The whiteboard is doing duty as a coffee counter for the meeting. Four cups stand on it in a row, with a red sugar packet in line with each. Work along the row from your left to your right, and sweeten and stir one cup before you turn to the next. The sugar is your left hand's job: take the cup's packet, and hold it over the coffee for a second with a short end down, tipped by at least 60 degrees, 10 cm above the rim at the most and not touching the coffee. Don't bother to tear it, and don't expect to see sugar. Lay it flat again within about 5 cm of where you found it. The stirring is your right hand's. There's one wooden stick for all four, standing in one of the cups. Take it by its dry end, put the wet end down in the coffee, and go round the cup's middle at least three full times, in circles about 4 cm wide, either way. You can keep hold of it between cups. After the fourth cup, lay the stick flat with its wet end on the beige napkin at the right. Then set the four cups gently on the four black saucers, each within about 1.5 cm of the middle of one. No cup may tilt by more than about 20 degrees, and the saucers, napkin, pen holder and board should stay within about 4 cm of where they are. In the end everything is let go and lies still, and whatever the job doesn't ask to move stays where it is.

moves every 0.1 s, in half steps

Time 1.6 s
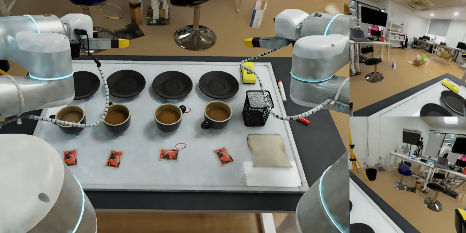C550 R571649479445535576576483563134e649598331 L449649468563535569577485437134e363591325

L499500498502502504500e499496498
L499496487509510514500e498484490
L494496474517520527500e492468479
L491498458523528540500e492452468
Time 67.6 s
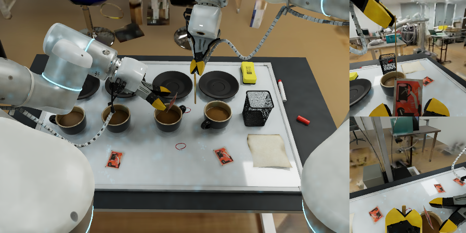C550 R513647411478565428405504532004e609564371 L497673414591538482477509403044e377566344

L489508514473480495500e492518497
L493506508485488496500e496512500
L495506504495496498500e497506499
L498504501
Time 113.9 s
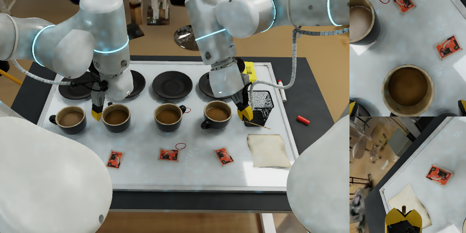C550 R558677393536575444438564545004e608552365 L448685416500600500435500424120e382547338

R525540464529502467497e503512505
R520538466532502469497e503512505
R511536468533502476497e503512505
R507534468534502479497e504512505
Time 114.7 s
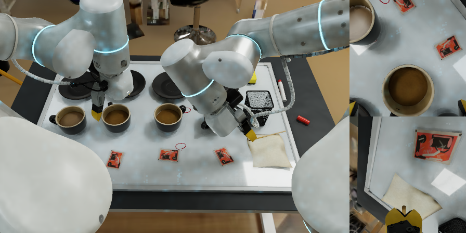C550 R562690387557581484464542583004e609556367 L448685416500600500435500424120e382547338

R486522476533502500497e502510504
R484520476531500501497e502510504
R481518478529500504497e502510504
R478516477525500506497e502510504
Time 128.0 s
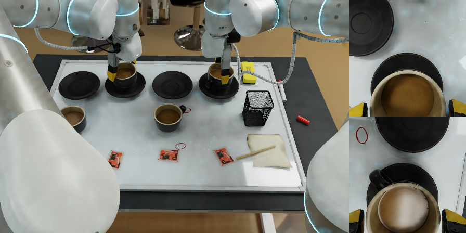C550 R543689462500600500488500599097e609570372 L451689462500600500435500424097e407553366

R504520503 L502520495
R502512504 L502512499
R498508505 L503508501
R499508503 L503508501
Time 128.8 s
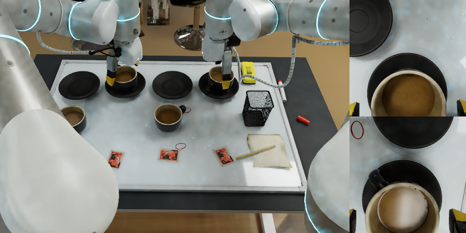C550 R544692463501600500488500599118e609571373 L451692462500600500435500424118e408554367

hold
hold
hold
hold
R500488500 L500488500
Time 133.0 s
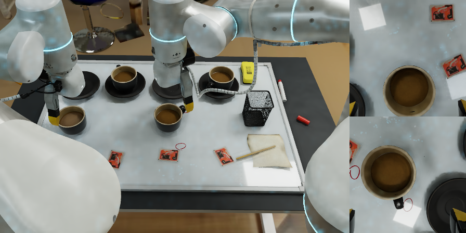C550 R501685424501600500454500589120e603570376 L411685413500600500471500404120e384535327

R424496410498476505500e481508511
R482498480
hold
hold
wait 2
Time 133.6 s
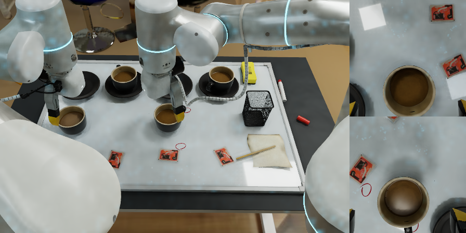C550 R495685416500600500448500586120e601571378 L411685413500600500471500404120e384535327

hold
hold
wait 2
R499512498 L500512500
R498524496 L502524499
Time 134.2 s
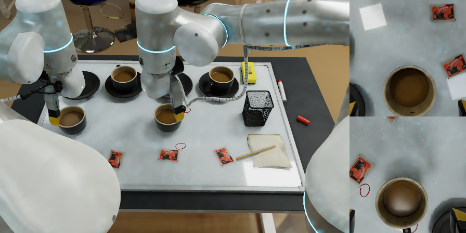C550 R494686417499600500448499586120e600571378 L411686413500600501471500404120e384536328

R502532495 L503532496
R503534496 L503532496
R501534497 L501532497
R501534497 L501532497
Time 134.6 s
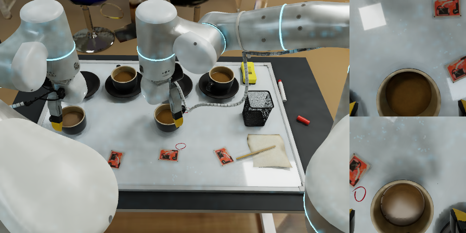C550 R494692416499600500448500586120e598572379 L411692413500600500471500404120e383539331

R503530496 L501528497
R503520496 L500520500
R502514499 L500512500
R500506500502500499460 L499506503500500500460
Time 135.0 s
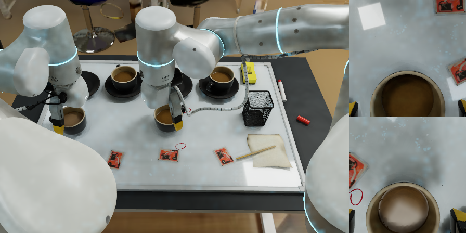C550 R494696416499600500448500586113e597573380 L411695412500600500471500404113e383541333

R503502501501500497460 L499504503500500500460
R502500499500500500460 L499502503500500500460
R500500500500500500460 L501500502500500500460
R500500500500500500460 L501500502500500500460
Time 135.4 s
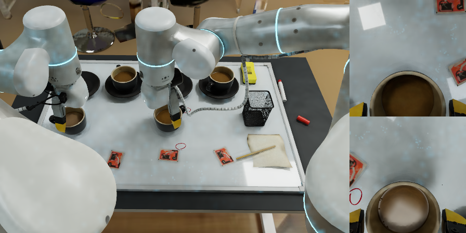C550 R494696416500600500448500586097e597573380 L411696413500600500471500404097e383541333

R500500500500500500460 L498500501500500500460
R500488500 L500488500
R500476500 L500476500
R496466500 L499466503
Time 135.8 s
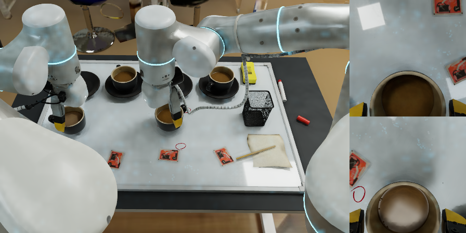C550 R495694416501600500449501586097e598572379 L411693412500600500471500404097e383540331

R492462502 L501464506
R494464501 L503464505
R494464501 L502464504
R494464501 L502464504
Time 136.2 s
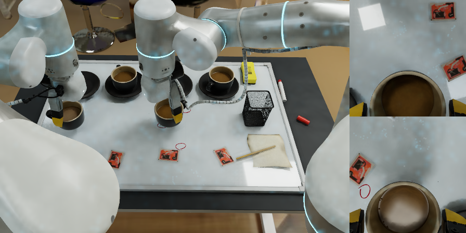C550 R495688416501600500449501586097e600571378 L411688412500600500471500404097e384536328

R494464501 L502464504
R495476503 L502476504
R495488503 L502488504
R496496500 L501494502
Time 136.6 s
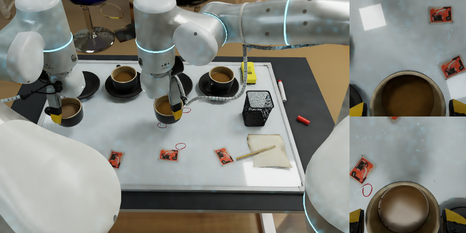C550 R495684416500600500449500586097e601571378 L411684412500600500471500404097e384534326

R497496499 L501496502
R497496499 L501496502
hold
hold
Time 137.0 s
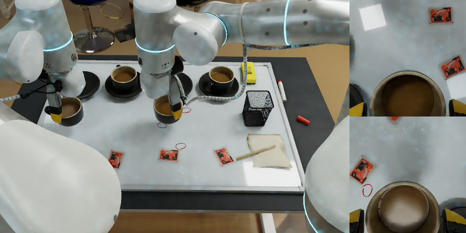C550 R494684416500600500448500586097e601571378 L411684413500600500471500404097e385534327

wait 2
L495502513e502504510
L482506546498500501490e512510534
L468510592497498504490e523520567
L463512632e537532593
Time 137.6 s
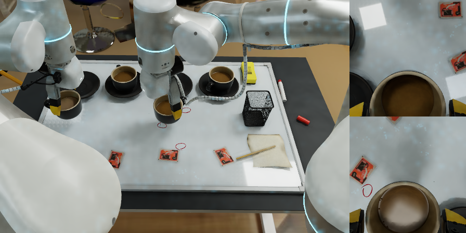C550 R494684416500600500448500586097e601571378 L408684424500600498472499404098e387536334

L473510659e548540608
L486510663e556546609
L502506654503502501490e558546599
L512502629e551540580
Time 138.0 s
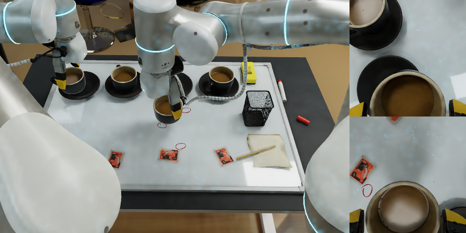C550 R494684416500600500448500586097e601571378 L406685453501600499472499404098e396543351

L511504583e535528552
L507504539e516514524
L503504512
hold
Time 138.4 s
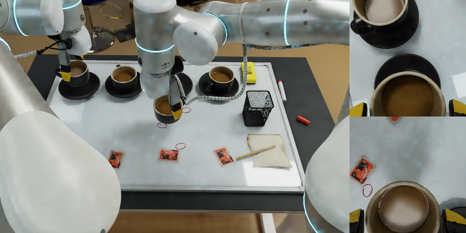C550 R494684416500600500448500586097e600571378 L407685460500600499472500404098e400547357

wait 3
R499502521e491500504
R500506575499500498490e471500514
R505508641e448502525
R510508690e432504530
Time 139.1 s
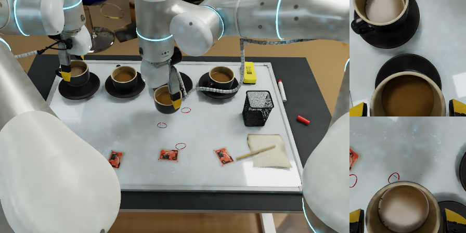C550 R494685432500600498446501584097e595571380 L407685461500600500471500404098e400547357

R518504702502508499490e428508530
R520500679504508500490e434512524
R517496625504506500490e457510516
R509498557e479506508
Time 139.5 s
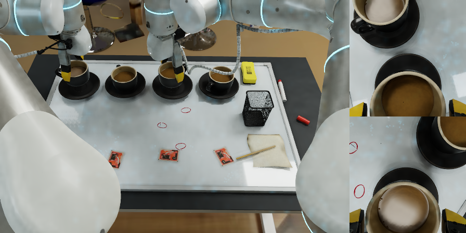C550 R497685460500600500448500585097e584572384 L407685461500600500472500404098e400547357

R503500516
hold
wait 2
R500514500 L502512499
R499524498 L504524498
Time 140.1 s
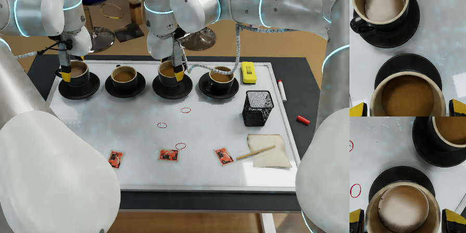C550 R497686462500600500448499586097e583572385 L407686461500600500472500404098e400548358

R502534495 L505530497
R502534495 L507530497
R504522498 L504520498
R504514500 L502512499
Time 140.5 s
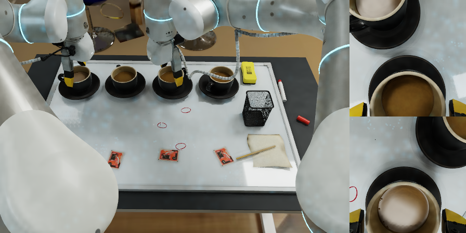C550 R496691461500600500448500585097e582573385 L408691460500600499472499404098e400550359

R504510503 L499508503
R503510501 L499506503
R503508501 L500504500
R503504501500500500525 L501502502502502499524
